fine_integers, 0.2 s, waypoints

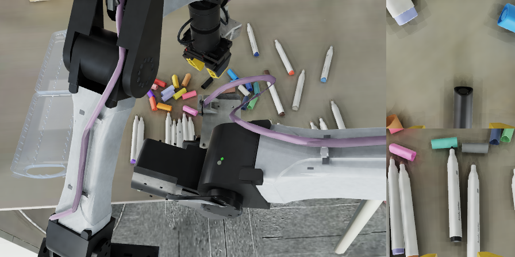R 191 112 117, 74 1 -67, 2 -100 0, 19. L 424 144 45, 4 -3 -100, -51 -86 0, 31. Camera -79 110 606, 52 8 -85, 8 -100 -4
19128,11237,11728,-28633,-295,-12745,1920,42380,14438,4503,30142,-8346,722,3082

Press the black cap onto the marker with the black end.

19131,11250,11731,-28640,-286,-12744,1848,41893,14511,1326,30276,-8500,-49,3170
